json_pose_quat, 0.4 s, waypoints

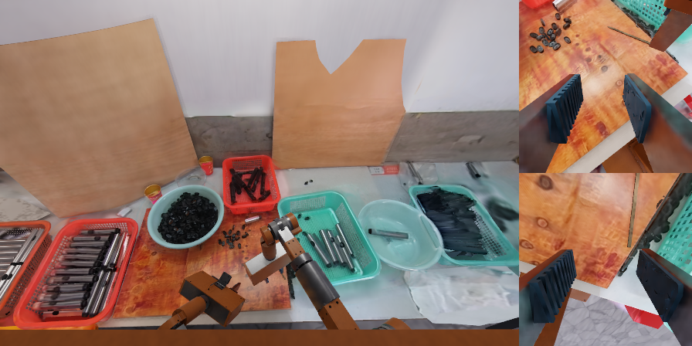R 384 -40 105, 4 -9 -100, 51 -86 10, 51. L 342 96 140, 56 -34 -76, -52 -85 0, 34. Base. Camera 58 1 954, 69 0 -73, 0 -100 -1
{"right": {"position": [0.384, -0.040, 0.105], "rotation": [0.049, 0.963, 0.264, 0.008], "gripper": 0.051}, "left": {"position": [0.342, 0.096, 0.140], "rotation": [0.093, 0.903, -0.253, 0.334], "gripper": 0.034}, "base": [0.000, 0.000, 0.000]}

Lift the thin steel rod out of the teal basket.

{"right": {"position": [0.384, -0.039, 0.105], "rotation": [0.049, 0.963, 0.265, 0.009], "gripper": 0.050}, "left": {"rotation": [0.093, 0.903, -0.254, 0.335]}, "base": [0.020, 0.000, 0.000]}
